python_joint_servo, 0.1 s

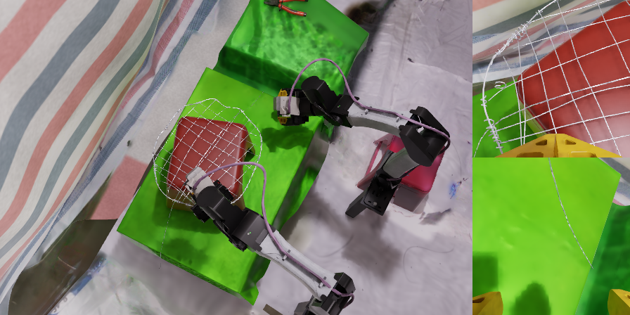R joints -7 85 47 -4 -13 -41, 403 -240 131, 74 13 -66, 47 -80 38, 60. L joints -6 94 99 -44 9 7, 457 153 326, 75 -24 -62, -30 -95 0, 0. Camera 212 365 1583, 15 -26 -95, -86 -50 0
right.servo_j([-0.118, 1.490, 0.823, -0.071, -0.219, -0.714])
right.gripper.move(0.060)
left.servo_j([-0.110, 1.635, 1.725, -0.762, 0.158, 0.123])
left.gripper.move(0.000)

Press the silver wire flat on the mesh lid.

left.servo_j([-0.190, 1.707, 1.824, -0.754, 0.067, 0.041])
